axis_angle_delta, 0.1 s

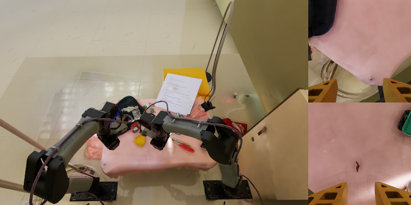R 213 -5 40, -1 -1 -100, 88 -47 0, 25. L 202 239 101, 0 1 -100, -71 -71 0, 45. Camera -114 20 894, 57 1 -82, -1 -100 -1

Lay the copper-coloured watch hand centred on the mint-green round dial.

right position: -0.2 0.2 -0.3; rotation: 0.43 0.66 0.62 0.4; gripper: 2.4
left gripper: 4.6
